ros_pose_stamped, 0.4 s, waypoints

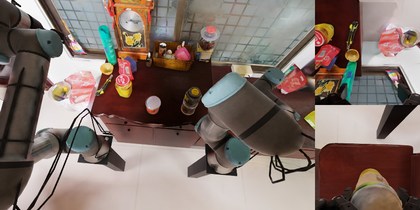R 305 -484 74, 0 0 -100, 0 100 0, 81. L 368 498 427, 49 0 -87, 0 100 0, 87. Camera -184 7 957, 46 2 -89, 8 -100 2
right_pose: {position: {x: 0.3051, y: -0.4842, z: 0.0735}, orientation: {x: 0.002, y: 1.000, z: -0.001, w: 0.002}}
right_gripper: {position: 0.0810}
left_pose: {position: {x: 0.3683, y: 0.4982, z: 0.4271}, orientation: {x: 0.000, y: 0.968, z: -0.001, w: 0.251}}
left_gripper: {position: 0.0872}

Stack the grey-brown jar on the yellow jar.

right_pose: {position: {x: 0.3056, y: -0.4845, z: 0.0665}, orientation: {x: 0.002, y: 1.000, z: -0.001, w: 0.001}}
right_gripper: {position: 0.0414}
left_pose: {position: {x: 0.3681, y: 0.4985, z: 0.4271}, orientation: {x: 0.002, y: 0.968, z: 0.000, w: 0.252}}
left_gripper: {position: 0.0876}
